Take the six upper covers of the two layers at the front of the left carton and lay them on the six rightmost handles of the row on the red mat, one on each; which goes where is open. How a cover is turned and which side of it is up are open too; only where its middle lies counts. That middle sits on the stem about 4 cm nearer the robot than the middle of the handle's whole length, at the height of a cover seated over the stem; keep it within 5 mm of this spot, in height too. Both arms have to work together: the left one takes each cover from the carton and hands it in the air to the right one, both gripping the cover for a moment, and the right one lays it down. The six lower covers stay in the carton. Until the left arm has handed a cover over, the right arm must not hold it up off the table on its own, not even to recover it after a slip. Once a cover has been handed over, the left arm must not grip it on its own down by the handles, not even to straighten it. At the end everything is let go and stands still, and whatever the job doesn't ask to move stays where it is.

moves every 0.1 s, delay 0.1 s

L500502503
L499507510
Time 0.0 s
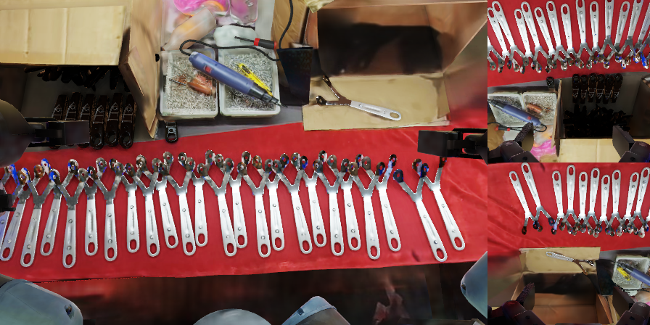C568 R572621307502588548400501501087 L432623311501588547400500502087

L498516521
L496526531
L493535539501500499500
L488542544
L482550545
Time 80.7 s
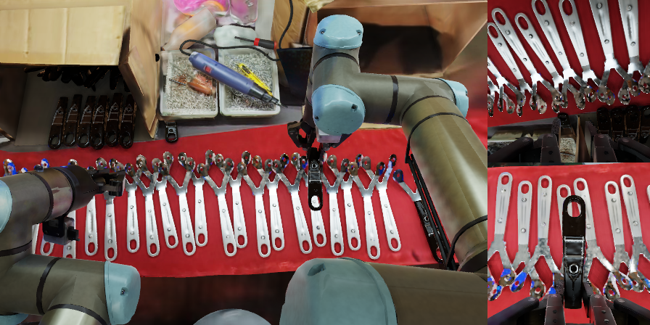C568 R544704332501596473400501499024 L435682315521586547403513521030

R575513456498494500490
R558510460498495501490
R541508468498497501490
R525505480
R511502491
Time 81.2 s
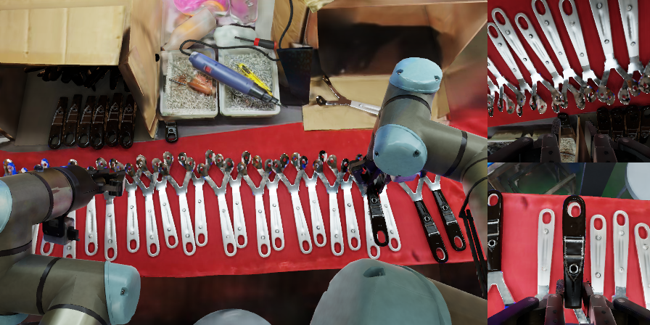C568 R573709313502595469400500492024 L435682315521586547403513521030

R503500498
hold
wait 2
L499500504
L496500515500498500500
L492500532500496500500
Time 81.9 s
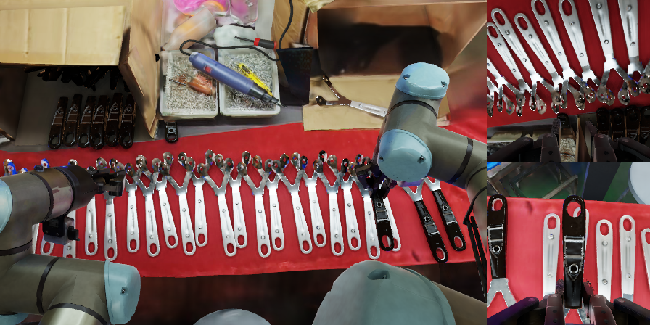C568 R574709313502595470400500492024 L435682317521586547403512521030

L487503549500495500500
L481510561500494500500
L475519570500493500500
L469529573500492500500
L465538573500492500500
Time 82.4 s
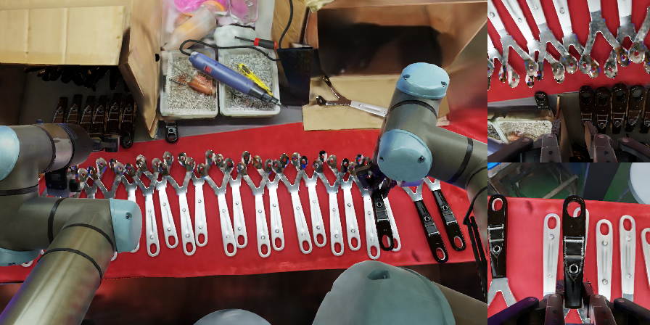C568 R574709313502595470400500492024 L427687340517586548402512512030

L462545568500493500500
L463549560500494500500
L466547548500494500500
L474540534500495500500
L483526521500497500500
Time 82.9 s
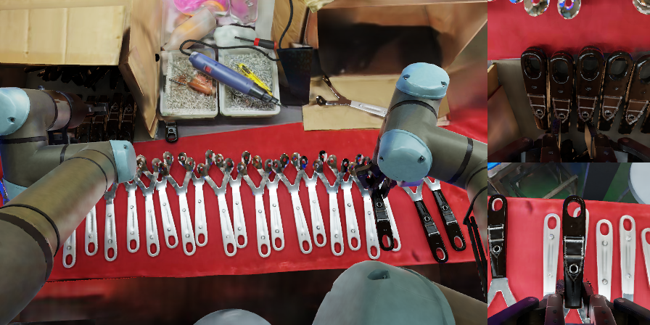C568 R574709313502595470400500492024 L411707367512586549401512502030

L492512510
L498502504
hold
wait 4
R504504501 L500502500
R508508501 L501504501
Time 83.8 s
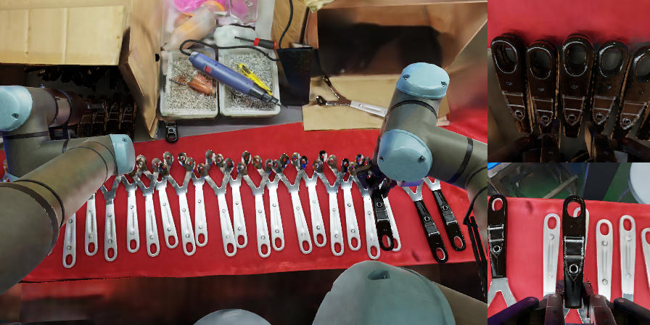C568 R574709313502595470400500492024 L408712371511586550401512500030

R508508500 L501504501
R507507500 L501504501
R507507500 L500503501
R508508501 L500503501
R507508500 L500504500
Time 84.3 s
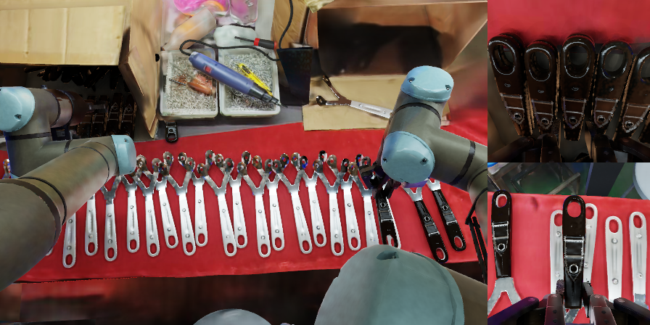C568 R578713313502595470400500492024 L408714371511586550401512500030

R507507500 L500504500
R507507500 L500505500
R506506500 L500505499
R505505500 L499504499
R504505500 L499503499
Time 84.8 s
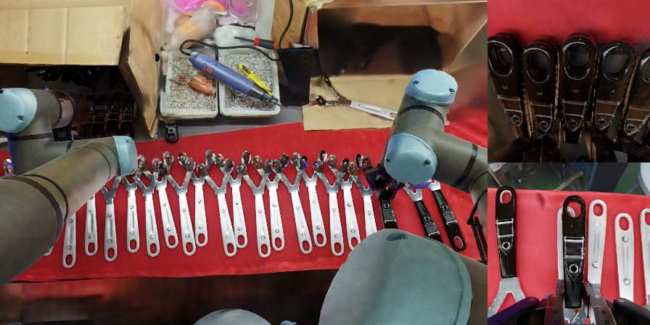C568 R581715314502595470400500492024 L408715372511586550401512500030

R504505500 L499502499
R504505500499499500490 L498502499
R504504500 L498502499
R504504500 L498502499
R503502501 L499502499
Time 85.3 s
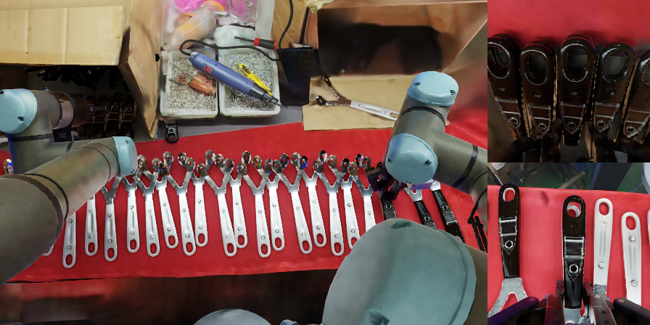C568 R582717314503595469400500491024 L408716372511586550401512500030

R502503501 L499502499
R501503500 L499502499
R500504500 L499502499
R500504499 L499502499
R500504500 L499501499
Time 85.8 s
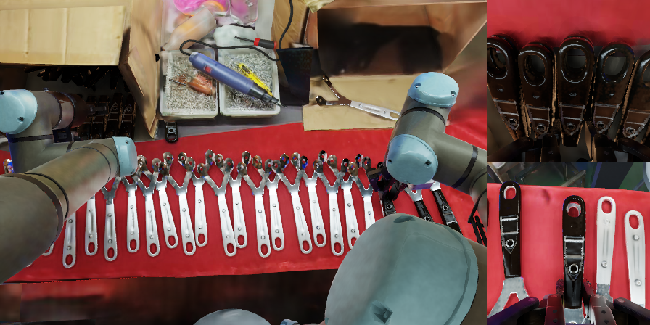C568 R583718314503595469400500491024 L408716372511586550401512500030

R500503500
R500503500 L499501499
R500503500 L499502499
R500503500 L500502499
R500503499 L500502499
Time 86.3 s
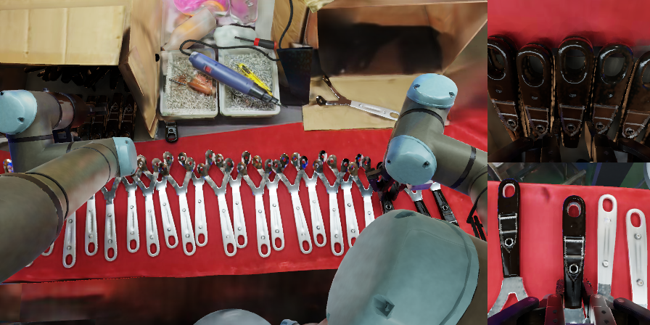C568 R583719314503595469400500491024 L408717371511586550401512500030

R500503499
R500503499
R500503500
R500504500
R500503500500500500514 L500501500500500500469
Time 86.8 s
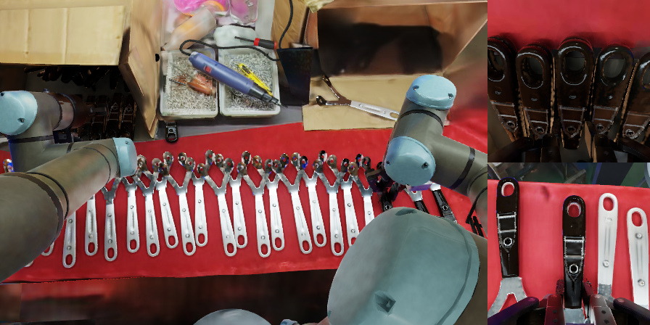C568 R583720314503595469400500491024 L408717371511586550401512500030

L500501500500500500469
L500501500500500500470
R500500500500500500496 L500501500500500500473
R500500500500500500490 L500501500500500500473
R500500500500500500490 L500501499500500500473
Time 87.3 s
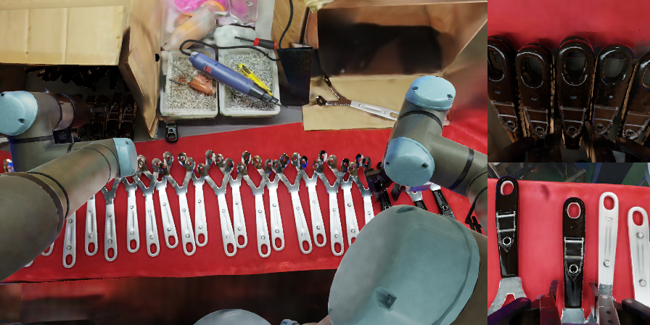C568 R583720314503595469400500491027 L408717372511586550401512500026

hold
hold
hold
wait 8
R500494500 L500495499
R500489500 L500489499
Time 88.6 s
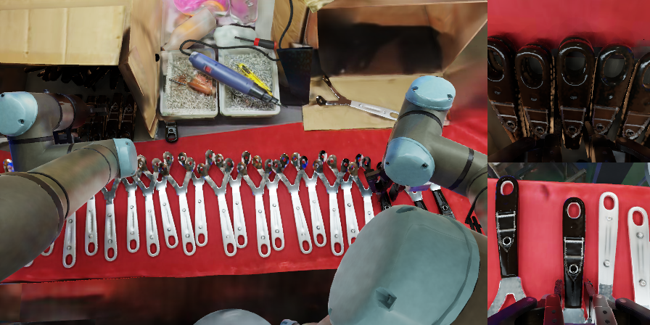C568 R583720314503595469400500491027 L408717371511586550401512500026

R500483500 L500484498
R500483500 L500482498
R500483500 L500482497
R500483501 L500482495
R501489501 L499488496
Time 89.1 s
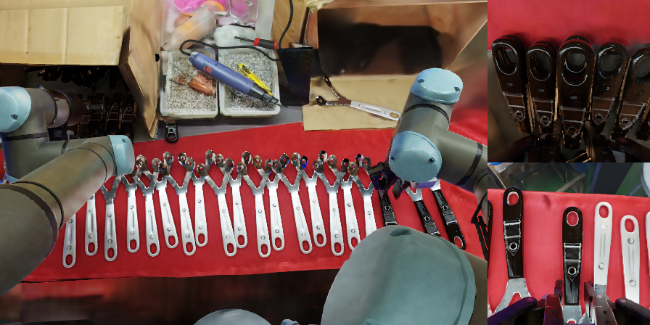C568 R583714314503595469400500491027 L408711370511586550401512500026

R501488501500500500507 L499489495
R500488500500500500507 L499489493
R500489501500500500507 L500489494
R500495501 L500494498
L500498500
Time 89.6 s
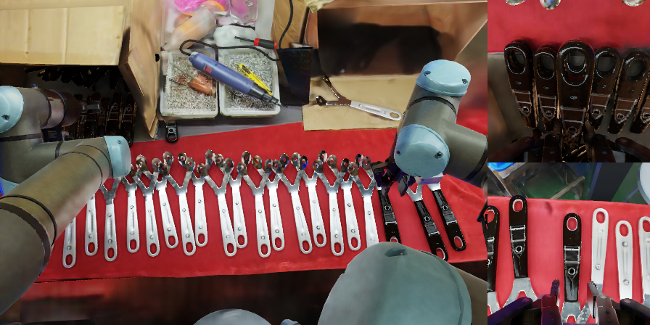C568 R583708314503595469400500491034 L408707367511586550401512500026

hold
hold
L500498501
L500498501
L500498501
L500498501
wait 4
L504497495
L516488482500503500490
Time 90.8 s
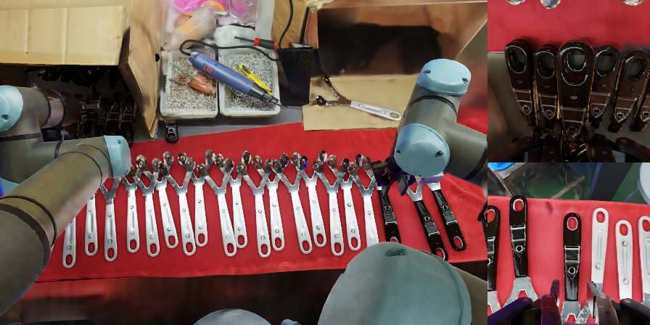C568 R583708314503595469400500491034 L408706367511586550401512500026

L532477461500506500490
L545470442500508500490
L550471427500509500490
L548478419500509500490
L542486417500510500490
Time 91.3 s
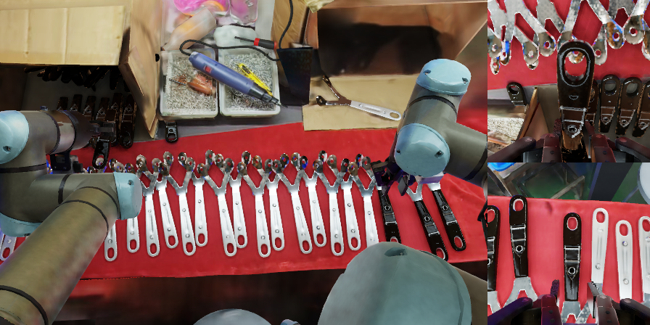C568 R583708314503595469400500491034 L426694342517586549401512512026

L533495424500509500490
L524501438500507500490
L514504460500504500490
L506503482
L501502495
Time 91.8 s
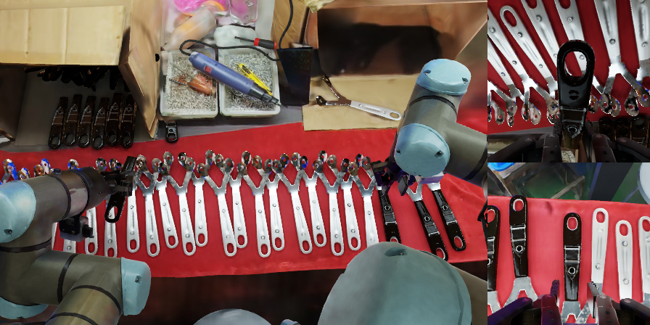C568 R583708314503595469400500491034 L437693318521585547403513521026

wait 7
R497499503
R488498511501501500500
R474495523502502499500
R458493534502503499500
R442490542503504499500
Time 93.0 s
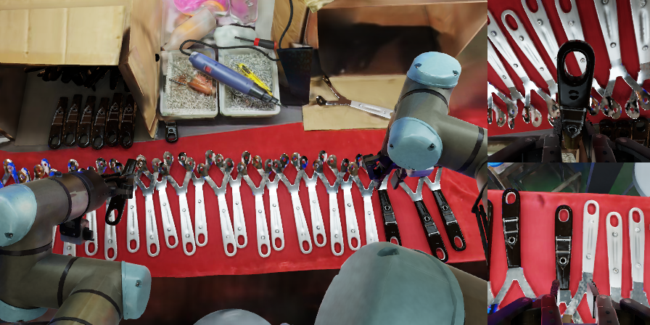C568 R575707321503596471400501493034 L437694317521586547403512521027

R426488547503506500500
R410486547503507500500
R396484543502507501500
R383483535502507501500
R373482525501507501500
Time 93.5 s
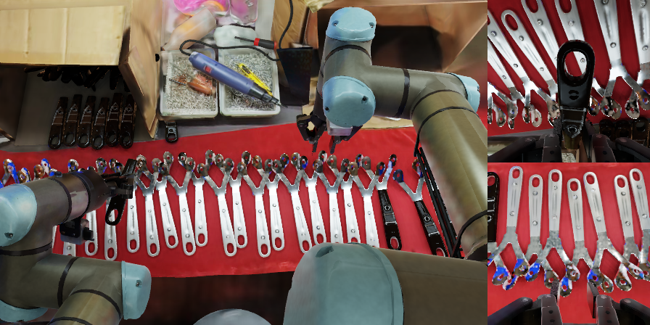C568 R539701339500597474400501502034 L437694317521586547403512521027

R367483513500507501500
R365483500499507501500
R368483487498507501500
R375483477498507500500
R387485469497506500500
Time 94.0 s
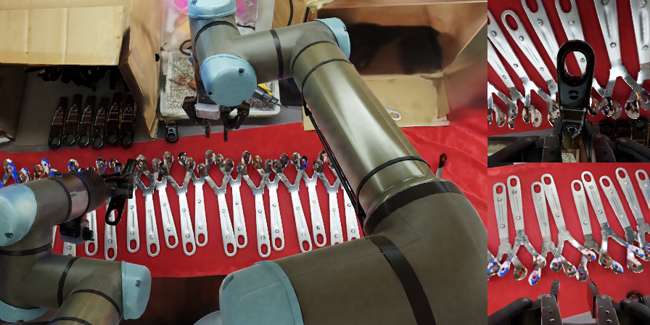C568 R473692340495596473401499514034 L437694317521586547403512521027

R401487465497505500500
R420490466497504500500
R440492471498503500500
R464496481
R484498491
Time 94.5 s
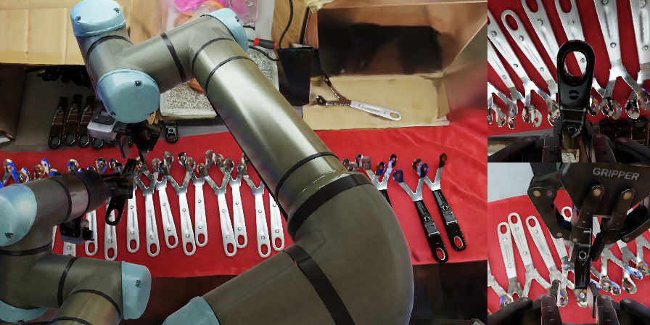C568 R439688326494595470402500520034 L437694317521586547403512521027

R497500498
hold
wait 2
L500496501
L500493502
L501490503
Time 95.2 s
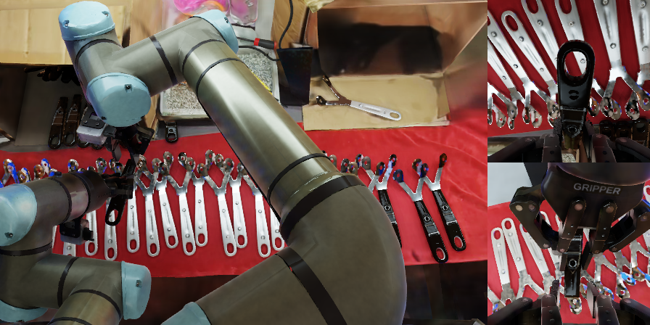C568 R438688325494595470402500520034 L437693317521586547403512521027

L501490503
L501489502
L500488502
L500490501
L500492501
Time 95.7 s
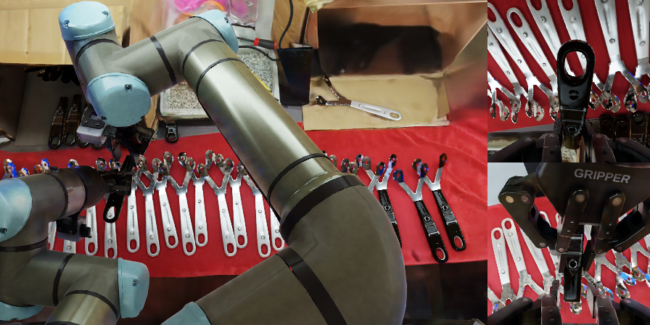C568 R438688325494595470402500520034 L437689318521586547403512521027

L500495501
L500496502
L500498501
L500498501
hold
R500500500500500500466
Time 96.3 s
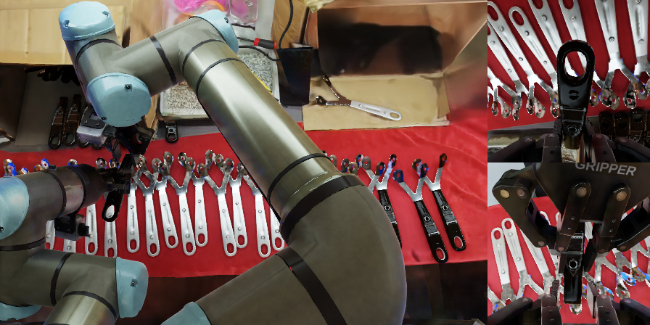C568 R438688325494595470402500520034 L437688318521586547403512521027

R500500500500500500466
R500500500500500500468
R500500500500500500477
R500500500500500500477
R500500500500500500477
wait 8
L500500500501500500514
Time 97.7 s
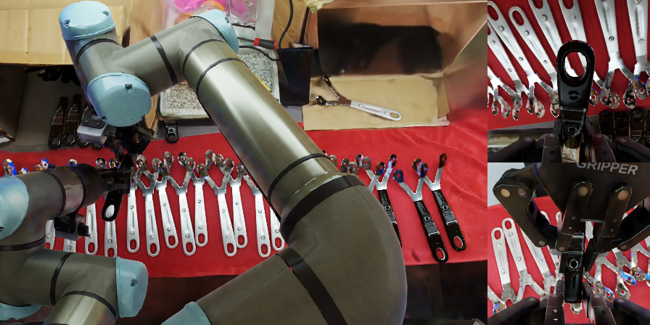C568 R438688325494595470402500520024 L437688318521586547403512521027

hold
L500499499
L499501497499500500496
L498497494498500500490
L496493492498500501490
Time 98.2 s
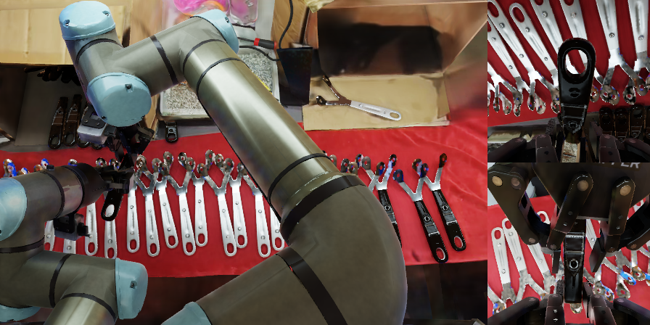C568 R438688325494595470402500520023 L437686318522585548403513522028

L496489490
L495490490
L497495493
L498500496
L499504498
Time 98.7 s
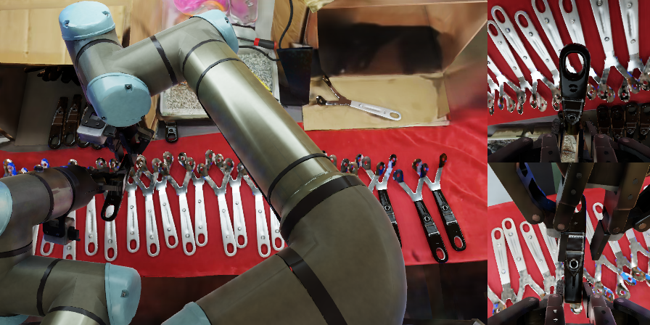C568 R438688325494595470402500520023 L436681316521585548403512522030

L499504498
L499503498
L499503498
L499503498
L499503499
L499503499
L499503499
L499502499
L499502499
L499502499
L499502499
L499502499
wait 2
R506501503
R524503511
R552507522502498500490
R580509529503497500490
R603512530503496500490
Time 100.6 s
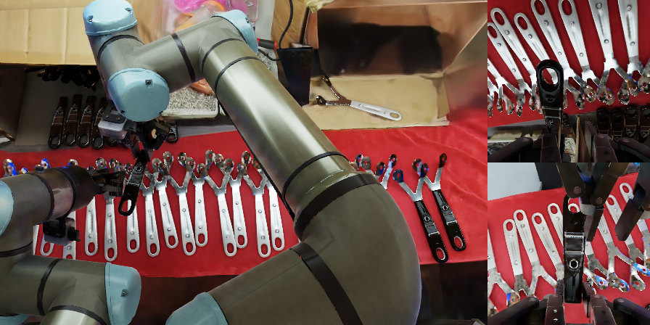C568 R450690330495595471402500519023 L435682315521586547403512521030

R620515525502496500490
R632517515502495500490
R638519501502494499490
R638519487501494499490
R632520473500494499490
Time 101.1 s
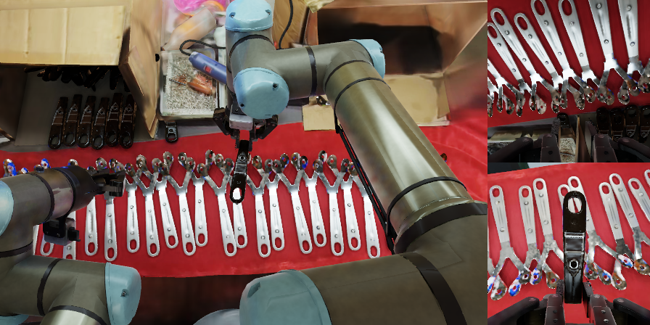C568 R512699336498596473401501510023 L435682315521586547403512521030

R620519461499494500490
R604519453498494500490
R585516451498495500490
R566514455498496500490
R547510464499497501490
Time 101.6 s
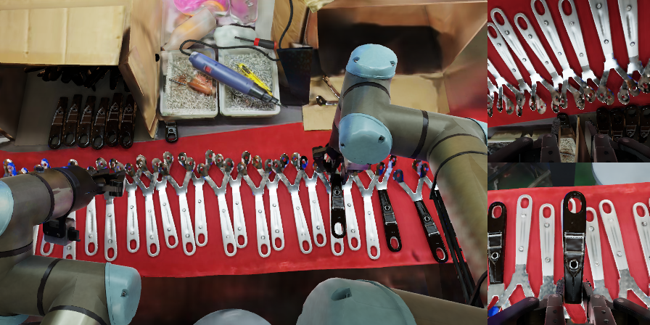C568 R554707318500595470400500502023 L435682315521586547403512521030

R528506477
R513502490
R504499498
hold
hold
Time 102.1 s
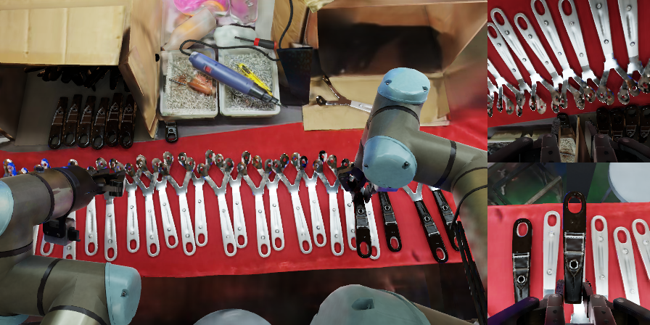C568 R564709311499595469400499500023 L435682315521586547403512521030

hold
L500500504
L498500515500498500500
L495500533501496500500
L491503550501495500500
L487510563500494500500
L483519571500493500500
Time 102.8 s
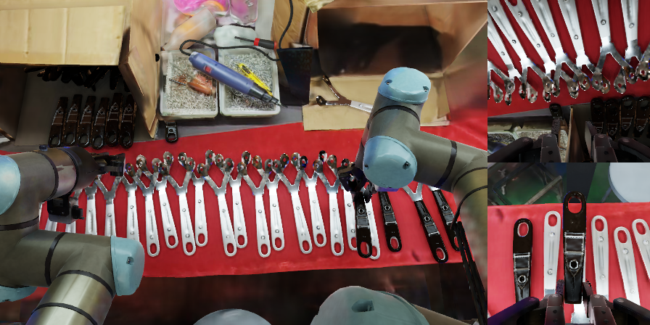C568 R564709311500595469400500500023 L433683327519586548402512517030

L480528575500492500500
L477537575500492500500
L475544571500493500500
L474548562500493500500
L476547551500494500500
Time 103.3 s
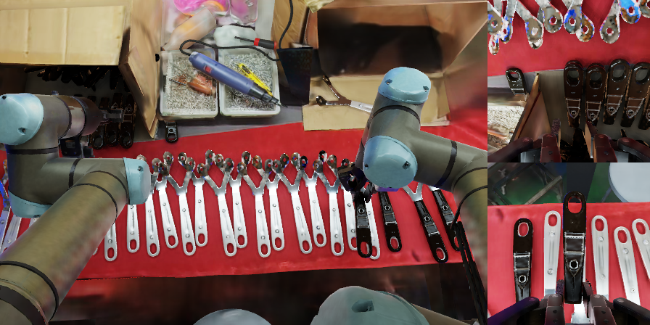C568 R564709311500595469400500500023 L423699360513586549401512505030

L481539538500495500500
L488526524
L495511510
L499502503
L500498501
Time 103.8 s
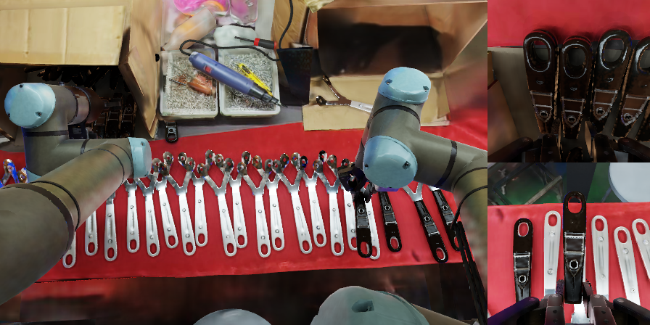C568 R564709311500595469400500500023 L417712372510586549401512500030

L500499501
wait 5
R504504500 L501501501
R508508500 L501503502
R507508500 L501503502
R506508499 L501503502
R506508499 L501503502
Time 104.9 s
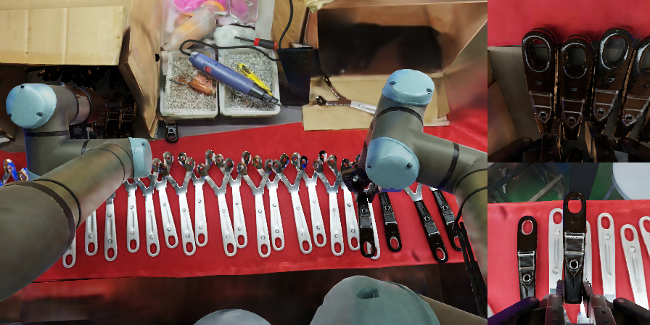C568 R567711311500595470400500500023 L417713373510586550401512500030

R508509499 L501503502
R507509499499499500490 L501503501
R506508499 L501503501
R505508499 L501504500
R504506499 L501504500
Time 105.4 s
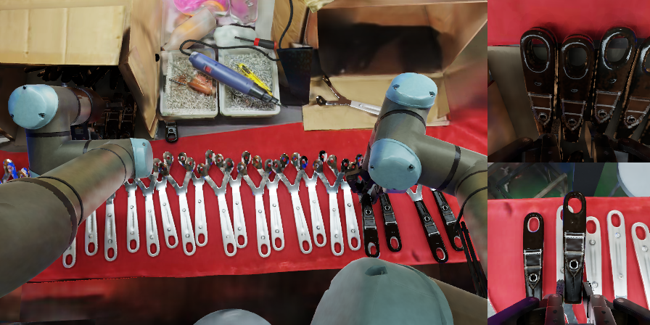C568 R570714311500595469400500499023 L417715373510586550401512500030

R504506499 L500503500
R504506499 L500503500
R504506499 L499502500
R504505499
R503505499 L499501500
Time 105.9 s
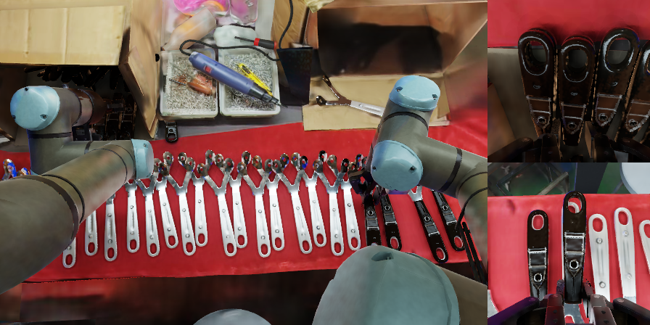C568 R572716311500595469400500499023 L417716373510586550401512500030

R503505499 L500501500
R501504499
R501504499 L499501500
R500504499
R499505499 L499502500
